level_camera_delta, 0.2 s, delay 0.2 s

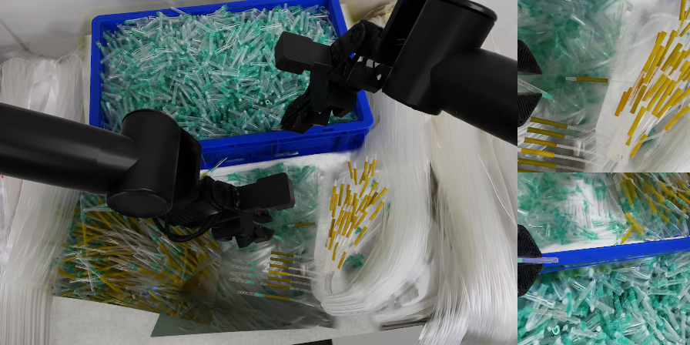R 59 636 340, -44 90 -1, -1 0 100, 4. L 14 726 163, 43 90 5, 12 0 -99, 17. Camera 803, 0 93 36, 100 0 0

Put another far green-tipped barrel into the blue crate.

R507503520500499500496 L526508505500498500501
